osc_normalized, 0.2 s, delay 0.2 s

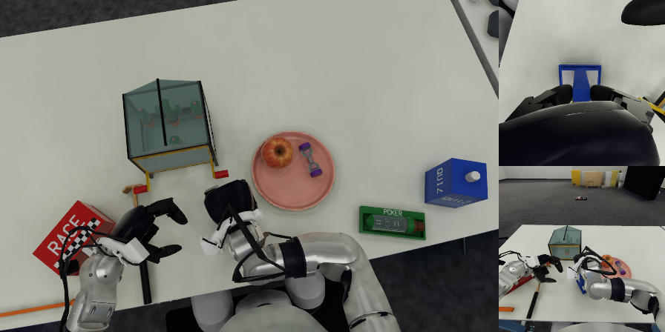R 293 33 101, -4 5 -100, 88 47 -1, 19, tips -19 72 129, -19 96 123, -47 35 52. L 267 132 126, -26 -77 -58, 95 -33 1, 39, tips 21 60 133, 18 102 131, 49 36 55. Camera 181 6 755, 30 -5 -95, -18 -98 0

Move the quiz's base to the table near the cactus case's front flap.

[0.001, 0.003, -0.002, 0.001, -0.003, 0.004, 1.00, 0.000, 0.000, 0.000, 0.000, 0.000, 0.000, 0.000, 0.000, 0.000, 0.000, 0.000, 0.000, 0.000, 0.000, 0.000, 0.09, 0.000, 0.000, 0.000, 0.000, 0.000, 0.000, 0.000, 0.000, 0.000]
